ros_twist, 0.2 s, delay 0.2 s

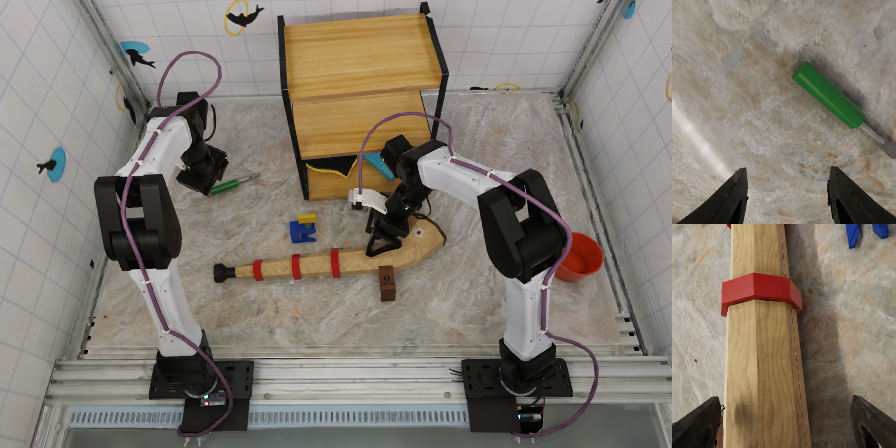R 274 -35 73, -29 53 -79, 93 -4 -37, 72. L 412 320 91, 11 3 -99, 90 -43 9, 44. Camera -179 5 951, 49 3 -87, 0 -100 -4

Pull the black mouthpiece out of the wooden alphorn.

right_twist: {linear: {x: -0.002, y: -0.001, z: -0.002}, angular: {x: 0.00, y: 0.00, z: 0.00}}
right_gripper: {position: 0.072}
left_twist: {linear: {x: -0.053, y: 0.012, z: 0.036}, angular: {x: 0.12, y: -0.05, z: -0.68}}
left_gripper: {position: 0.070}
